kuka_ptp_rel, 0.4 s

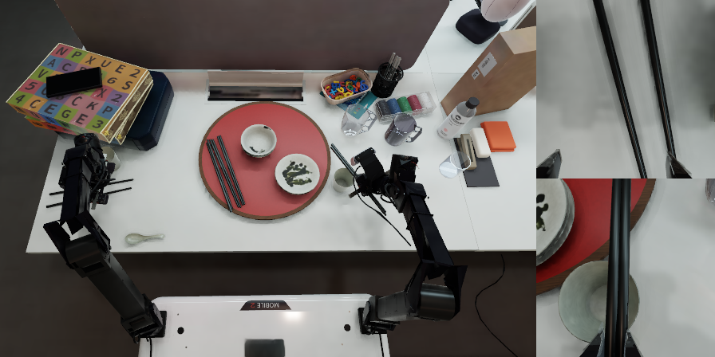R joints -9 90 60 -26 -24 -32, 395 -291 112, 54 33 -78, 51 -86 0, 12. L joints 20 117 93 -57 -15 -67, 384 489 68, 3 30 -95, 100 -3 2, 60. Camera 3 1 1024, 39 -2 -92, -2 -100 1

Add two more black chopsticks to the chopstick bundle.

R: PTP_REL {A1 11.21, A2 0.87, A3 1.05, A4 3.14, A5 7.83, A6 10.94}
R: GRIP(0.0)
L: PTP_REL {A1 3.80, A2 7.06, A3 9.90, A4 -4.55, A5 0.43, A6 -3.21}
L: GRIP(60.3)
